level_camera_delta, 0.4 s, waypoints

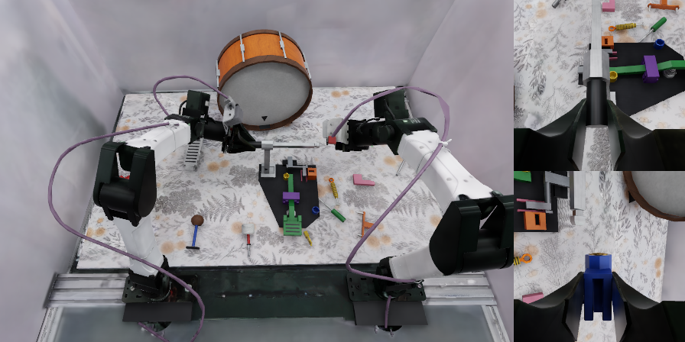R 222 672 507, -60 67 44, 1 -54 84, 26. L -29 699 508, 97 25 -4, -4 2 -100, 20. Camera 853, -2 86 51, 100 2 0

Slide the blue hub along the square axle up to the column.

R486509482490495512474 L500500500500500500490
